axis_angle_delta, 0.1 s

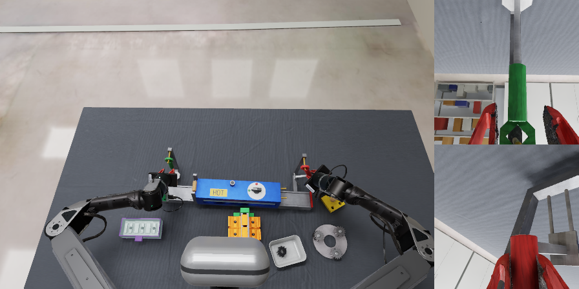R 518 -358 154, 54 13 -83, -66 69 -32, 18. L 522 219 199, 71 -4 -70, 7 100 1, 29. Camera 62 -3 1261, 48 2 -88, -1 -100 -2

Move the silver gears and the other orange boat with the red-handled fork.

right position: 0.2 0.1 -0.1; rotation: 0.17 0.93 0.33 0.6; gripper: 0.0
left position: 0.0 0.0 0.0; gripper: 3.0
